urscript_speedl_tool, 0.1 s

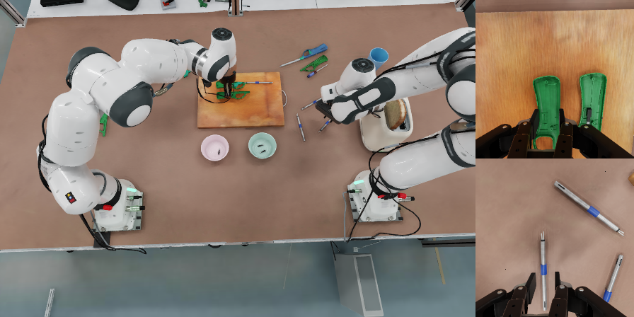R 396 1052 557, 0 100 -1, -74 0 67, 30. L -54 1052 685, 1 100 -2, -2 2 100, 31. Camera 1098, -1 94 33, 100 1 0

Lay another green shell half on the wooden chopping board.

speedl(in_tool([0.000, 0.000, 0.000, 0.00, 0.00, 0.00]), a=5) # right
rq_move(168) # right
speedl(in_tool([0.000, 0.000, 0.000, 0.00, 0.00, 0.00]), a=5) # left
rq_move(255) # left
